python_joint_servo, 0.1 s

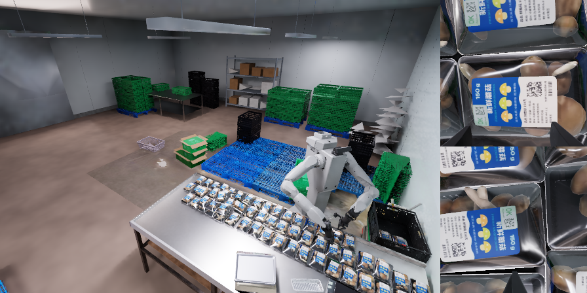R joints -58 -65 80 88 -60 -45 22, 621 -351 152, 28 31 -91, 62 -78 -8, 0. L joints 55 17 -78 -86 -15 11 77, 487 -155 150, -18 -29 -94, -62 78 -12, 53. Torso joints -222. Base. Camera 1561 -1606 1727, -86 23 -45, 26 97 0
right.servo_j([-1.020, -1.138, 1.394, 1.540, -1.055, -0.786, 0.381])
right.gripper.move(0.000)
left.servo_j([0.960, 0.304, -1.355, -1.507, -0.255, 0.185, 1.346])
left.gripper.move(0.053)
torso.move(-0.222)
base.move(0.000, 0.000, 0.000)

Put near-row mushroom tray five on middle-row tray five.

right.servo_j([-1.036, -1.108, 1.444, 1.571, -1.109, -0.792, 0.299])
left.servo_j([0.960, 0.352, -1.355, -1.544, -0.255, 0.190, 1.359])
left.gripper.move(0.054)
